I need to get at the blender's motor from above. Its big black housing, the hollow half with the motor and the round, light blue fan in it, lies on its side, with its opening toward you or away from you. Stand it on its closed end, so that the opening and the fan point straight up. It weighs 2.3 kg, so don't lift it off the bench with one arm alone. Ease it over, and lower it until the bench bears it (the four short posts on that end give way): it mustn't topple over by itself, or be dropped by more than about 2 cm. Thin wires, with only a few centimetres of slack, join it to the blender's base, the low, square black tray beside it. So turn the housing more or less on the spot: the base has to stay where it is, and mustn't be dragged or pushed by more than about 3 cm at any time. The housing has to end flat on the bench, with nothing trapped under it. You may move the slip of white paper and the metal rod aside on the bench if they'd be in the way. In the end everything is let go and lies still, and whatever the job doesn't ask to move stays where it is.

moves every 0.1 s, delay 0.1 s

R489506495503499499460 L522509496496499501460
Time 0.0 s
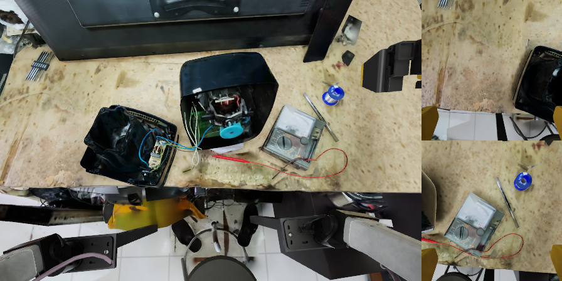C572 R579579304495589546600502506094 L399578293497589546600499508094

R478512490507498497460 L545519492493497501460
R471516486510498497477 L559524486493495503477
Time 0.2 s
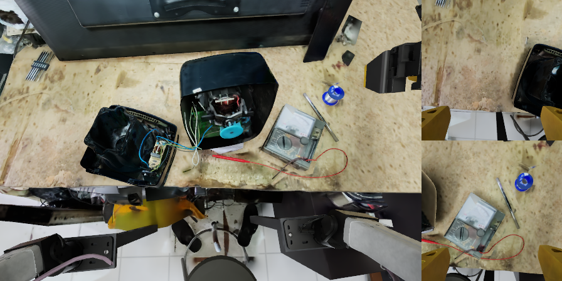C572 R577581304495588547600502508064 L404580293498590543600500505064

R472516484511500497495 L557522481497490506500
R475520487511502497500 L553519480504487509500
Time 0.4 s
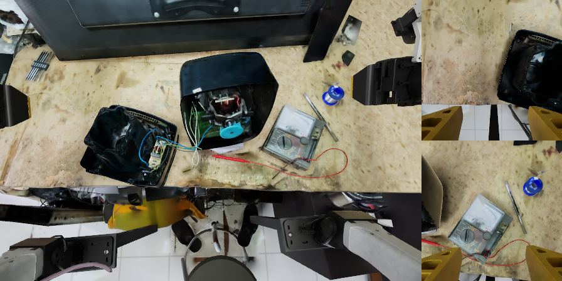C572 R570584302494585553599500512051 L416586290498593537600502501052

R476525490511503498500 L550518482510486510500
R478527493511503499500 L550516487519486509500
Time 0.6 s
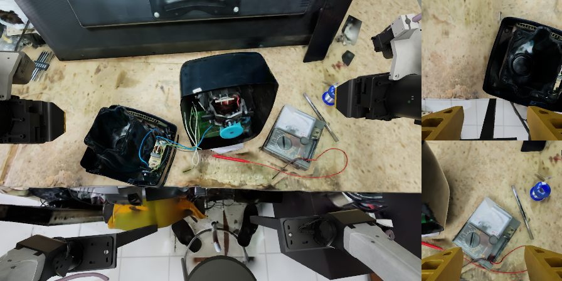C572 R565587300493581558599498515050 L428590286493593536600507500051

R480526494511504499500 L549514490525486507500
R480525496512504500500 L550510493530488502500
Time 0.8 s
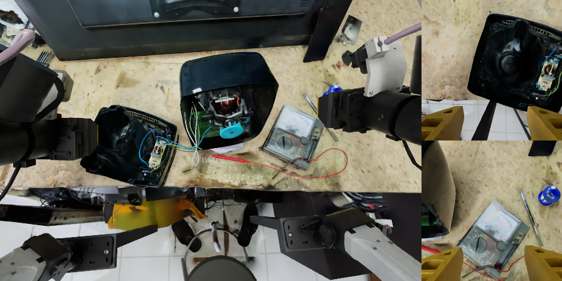C572 R559592298492577563599496517050 L439595283488590543599513501051

R480525497512504501500 L551507496533490498500
R481524496513505502500 L554507499534493494500
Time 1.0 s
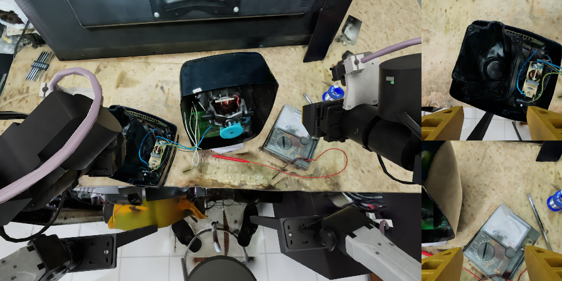C572 R554597298490572568598496518050 L450598280488583555599513502051

R481524496513505502500 L556509500533495493500
R481523495513505503500 L555511502532496492500
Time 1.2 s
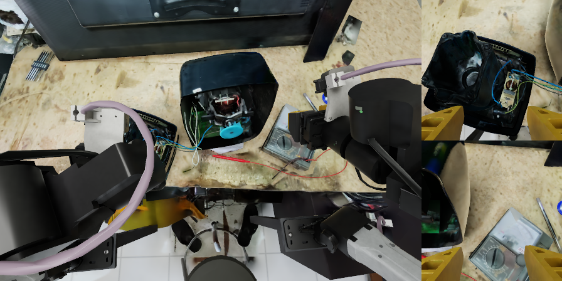C572 R549601297488567573598496520050 L462600279492573567600508503051

R482522494513505504500 L555513504531497492500
R482521492514505505500 L550519512529496495500
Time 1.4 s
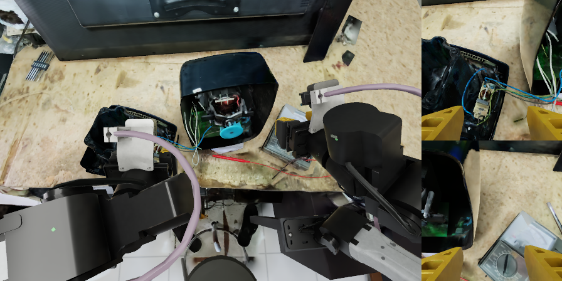C572 R544605296485561578598497521050 L474604279497563578600501503051

R482520490514505505500 L545525519527495499500
R493512494510506504500 L523516516519495503500
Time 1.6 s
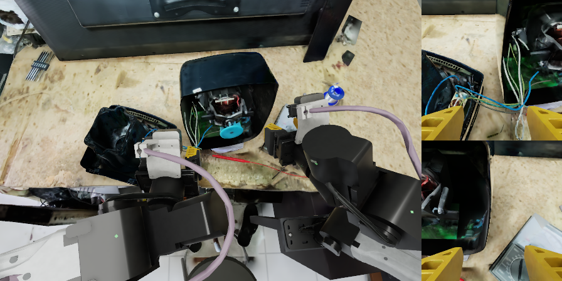C572 R538610294482555582597499523050 L484608281500551586600494503051

R504503499506507502500 L504505508512496506500
R507497503504507501500 L496492503508498504500
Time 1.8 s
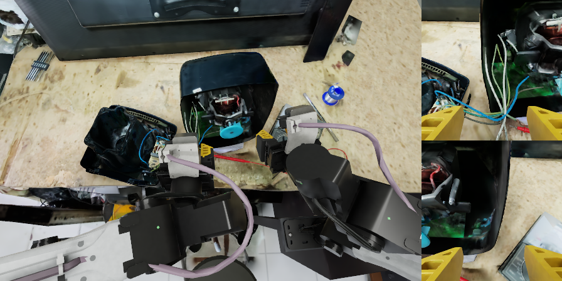C572 R536612292482552584598499522050 L488613283498545589600495505051

R504495502503504501500 L498491502506499502500
R503497501503503501500 L499493501504499502500
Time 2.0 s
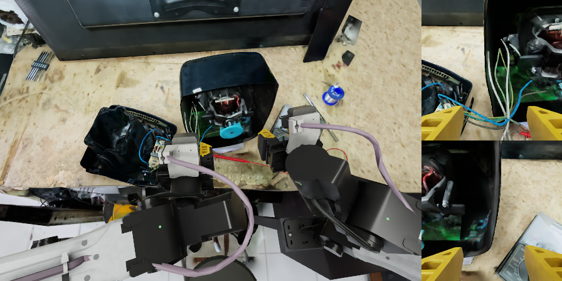C572 R537612293484551585598499519050 L488613283496542591600495506051

R502497501502502501500 L499494500503500502500
R502498501 L500496500
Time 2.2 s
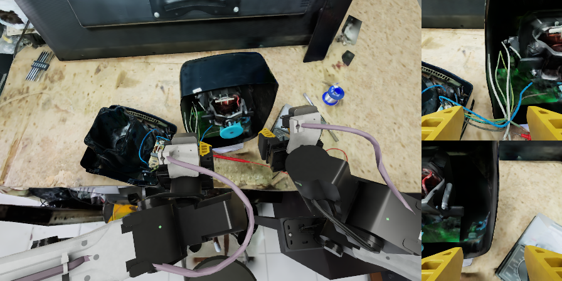C572 R538612293485550585598500518050 L488612284496541591600496507051

L500497500
L500498500
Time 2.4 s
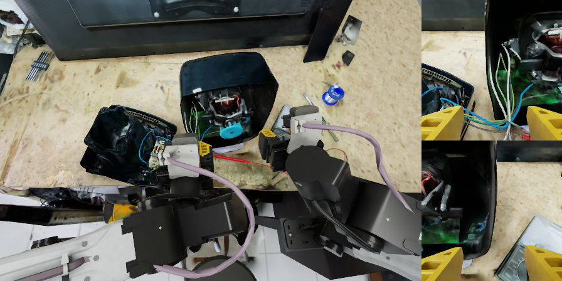C572 R538612293485549586598500517050 L488612284495540592600497507051

hold
hold
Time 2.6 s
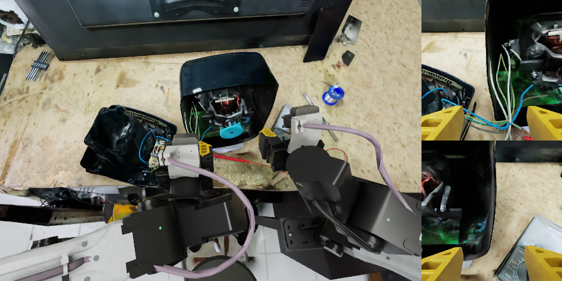C572 R538611293485549586599500517050 L488611284495539592600498506051

hold
R499507511506499501480 L499506511508499500480
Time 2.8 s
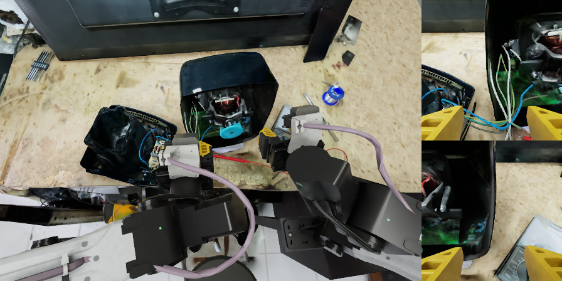C572 R538611293485549586599500517050 L488611284495539592600498506051

R498514523512499502480 L497512521516499502480
R500519528514499498490 L488516528518496511490
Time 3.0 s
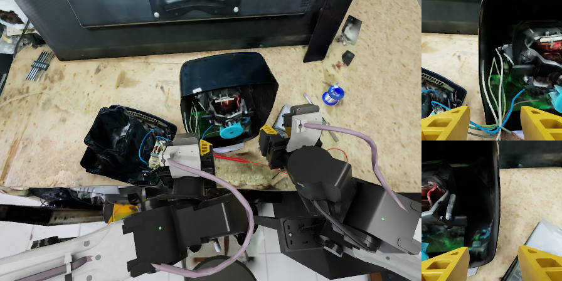C572 R536610296483541589598506516035 L491611285499534594599487505036

R499522528512497493500 L480519532516493521500
R497522525508496491500 L479518532512491523500
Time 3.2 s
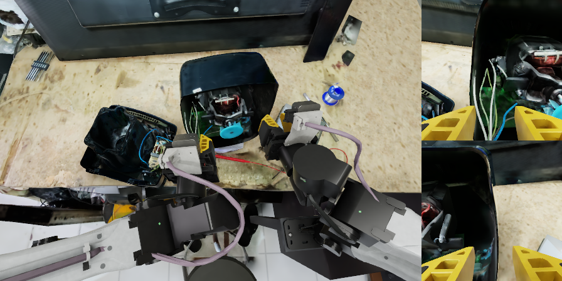C572 R536611302483530594599509515030 L491612289499522598598482505031

R496520522505495491500 L481517529508492523500
R495516513502495492500 L485515520503495520500
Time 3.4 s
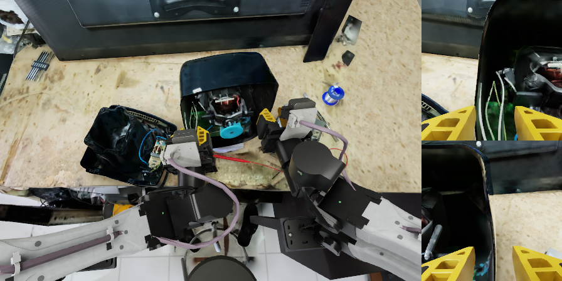C572 R536614306484524596599507514030 L489613294493513599598485509031

R494514512500495493500 L488515517499496518500
R494509512500496495500 L491512517499496513500
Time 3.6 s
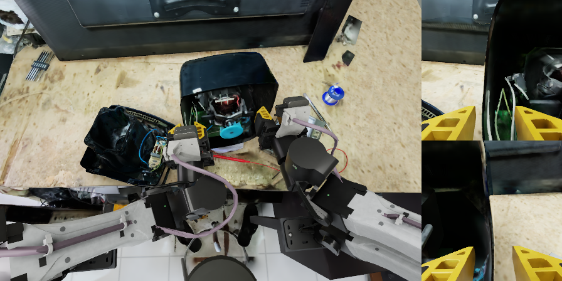C572 R536616309484523596599504515030 L487615297489510599599493512031

R495509513500497496500 L493510518500496508500
R494506511500496497500 L495509516499497506500
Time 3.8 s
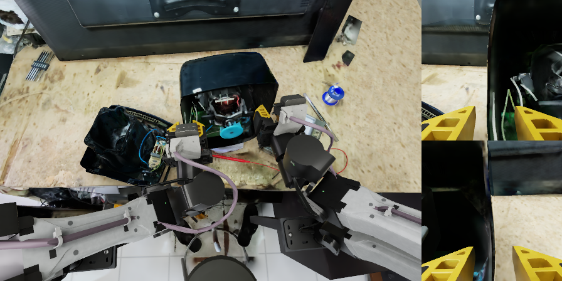C572 R535618311484523596599502516030 L486616299487509599599497513031

R495504511499496497500 L497508515499498505500
R494503510499497498500 L498506515499498502500
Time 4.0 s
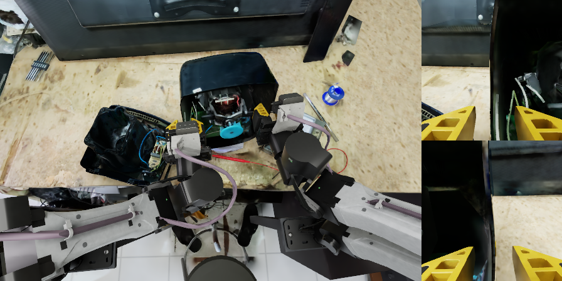C572 R535619312484523596599501516030 L485617300485508599599500515031

R493500511500497499500 L499506516
R492498513501497499500 L500504516499498501500
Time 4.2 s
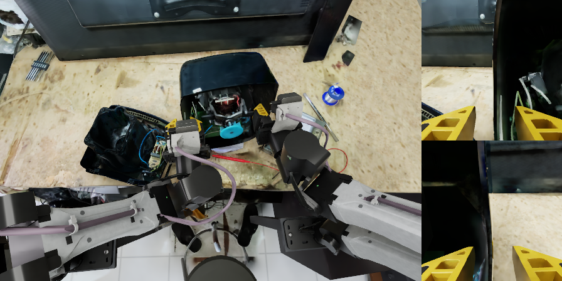C572 R536621313484524596599501516030 L484618301484508598599502516031

R493495513501497500500 L502503516
R492494511501497500500 L503502513
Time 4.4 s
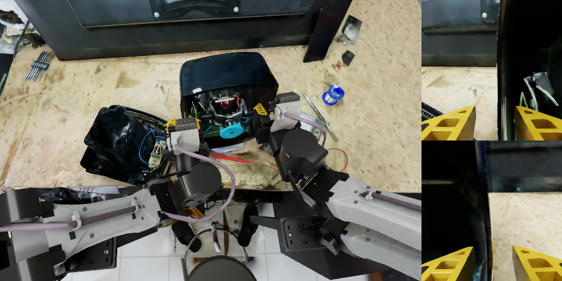C572 R536622314485525596599500516030 L483618303482508598598503518031

R492492509501497500500 L504501511
R493492507502497500500 L504501509
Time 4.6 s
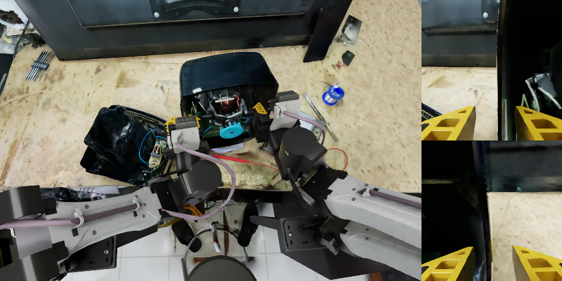C572 R535622315484525596599500516030 L483618303482508598598503518031

R493492507502497500500 L504501509
R494493506 L504501509
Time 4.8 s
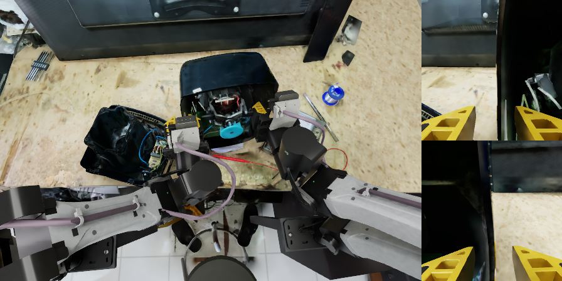C572 R535622315484525596599500516030 L483618303482508598598503518031

R494494506 L504501509
R495494505 L504501507
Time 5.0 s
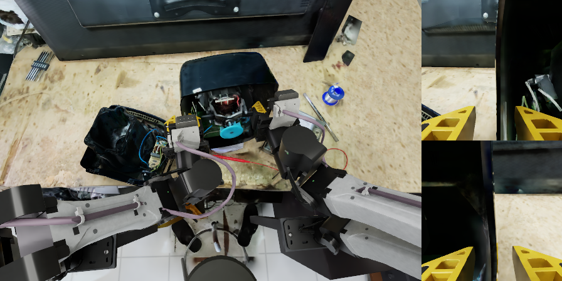C572 R535621315483524596599500517030 L483618304481508598598503519031

R496496503 L503501504
R499499501 L503501503
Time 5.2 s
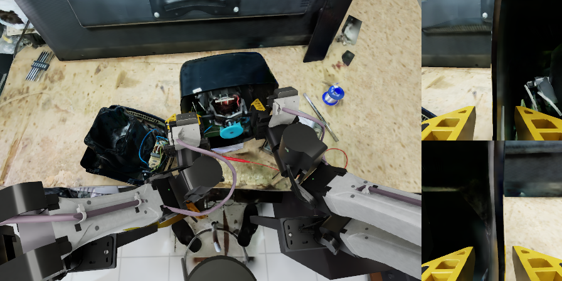C572 R534620316482523596598500518030 L483618305481509598598502519031

L502501502
hold
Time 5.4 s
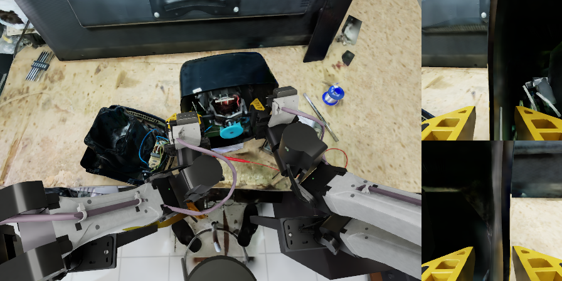C572 R533620316482523596598500519030 L484618305482509598598502518031

hold
hold
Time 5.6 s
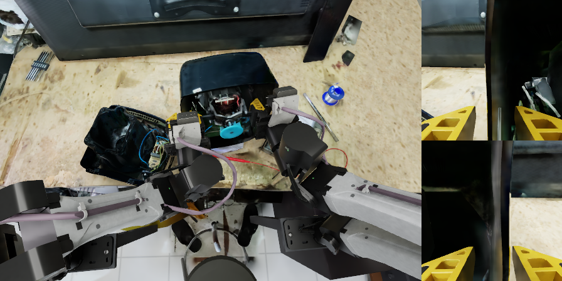C572 R534620316482523596598500519030 L484619306482509598598502518031

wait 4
R502499501500500501470 L500500499500500500470
R504499501500500501470 L499500499500500500470
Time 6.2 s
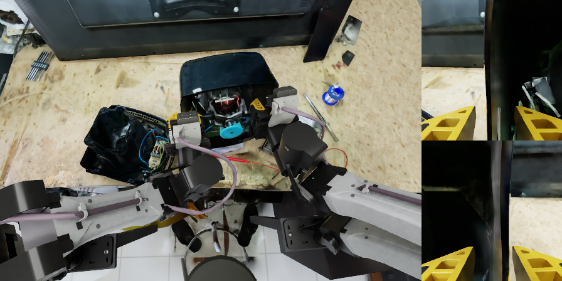C572 R534620316482523595598500519019 L484619306482509598598502517020

R503499501500500500491 L498500499500499500491
R500500498501498497495 L492501502499497505495
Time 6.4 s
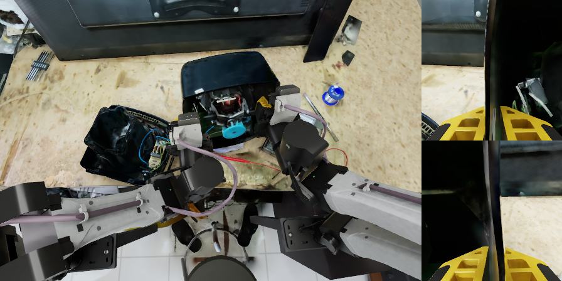C572 R535620317483524596598503517006 L486619305485509598599497515007

R500493499502499498495 L492495502500497504495
R499486501503500499495 L492489502500496503495
